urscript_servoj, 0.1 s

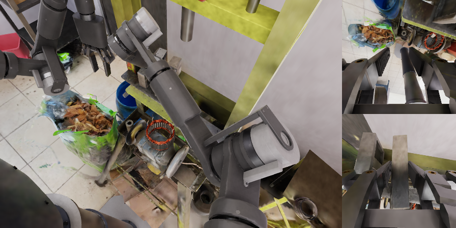R joints -17 108 25 -63 28 90 57, 594 86 1069, 59 9 -80, 16 -99 2, 33. L joints -137 -97 119 -105 -45 149 -79, 436 257 1092, -13 -4 -99, 27 -96 0, 43. Camera 181 -251 1654, 41 31 -86, 62 -79 0
servoj([-0.2987, 1.8765, 0.4417, -1.0974, 0.4850, 1.5666, 0.9992]) # right
rq_move(142) # right
servoj([-2.3891, -1.7008, 2.0777, -1.8346, -0.7795, 2.5958, -1.3784]) # left
rq_move(109) # left

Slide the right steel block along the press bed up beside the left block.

servoj([-0.2941, 1.8835, 0.4440, -1.0920, 0.4810, 1.5631, 1.0002]) # right
rq_move(255) # right
rq_move(101) # left
